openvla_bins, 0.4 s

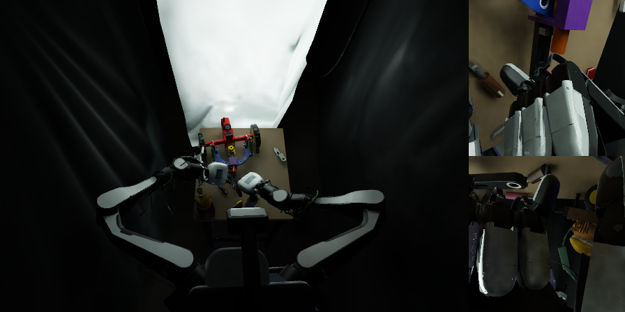R 40 189 1169, -65 66 38, 45 74 -50, 38, tips 49 102 62, 50 38 69, 27 74 -2, 39 71 -18, 48 69 -36. L -80 92 1214, 0 48 88, 100 -4 2, 25, tips 33 -104 64, 36 -44 72, 25 -74 9, 40 -72 -4, 57 -69 -15. Camera 1163, 1 -49 -87

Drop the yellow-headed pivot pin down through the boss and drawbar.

118 128 129 140 116 117 94 128 128 128 128 128 128 128 128 128 128 128 128 128 128 128 129 129 127 127 129 128 79 128 128 128 128 128 128 128 128 128 128 128 128 128 128 128
